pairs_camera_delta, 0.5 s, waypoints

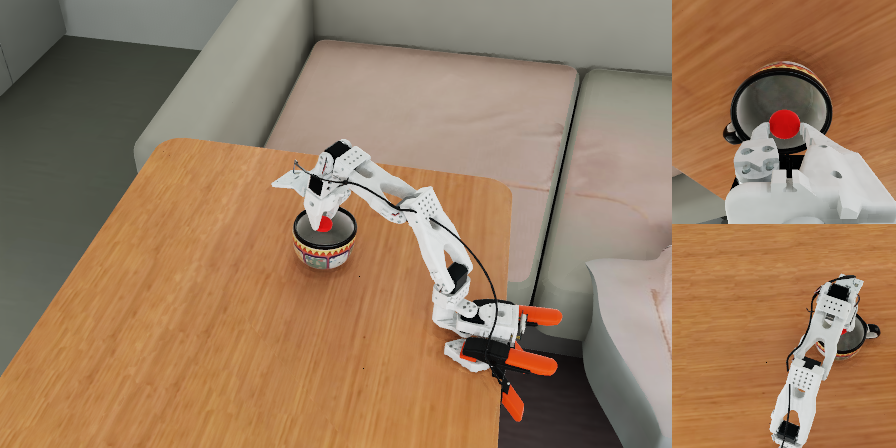R -20 -8 1199, -16 64 75, -65 51 -57, 29. Camera 868, 0 -75 -66

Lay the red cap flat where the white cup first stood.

position x=+21 y=-27 z=-4 rotation rx=-0.6 ry=+10.2 rz=+14.3 grip=-11
